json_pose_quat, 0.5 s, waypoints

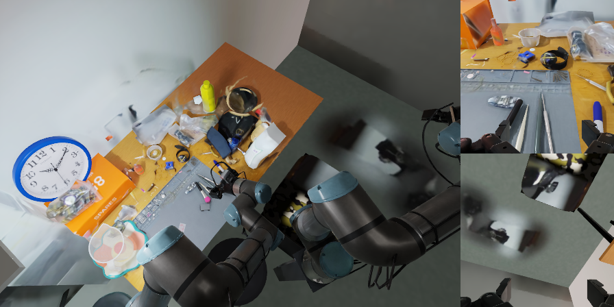R 241 -821 413, 35 -28 -89, 68 73 4, 88. L 509 -61 56, 64 40 -66, 50 -86 -4, 87. Camera 95 60 1266, 38 -19 -91, -44 -90 0
{"right": {"position": [0.241, -0.821, 0.413], "rotation": [0.222, 0.359, 0.904, -0.067], "gripper": 0.088}, "left": {"position": [0.509, -0.061, 0.056], "rotation": [0.124, -0.882, -0.229, -0.394], "gripper": 0.087}}

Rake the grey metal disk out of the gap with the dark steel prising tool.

{"left": {"position": [0.445, -0.075, 0.056], "rotation": [0.096, -0.873, -0.198, -0.436], "gripper": 0.088}}
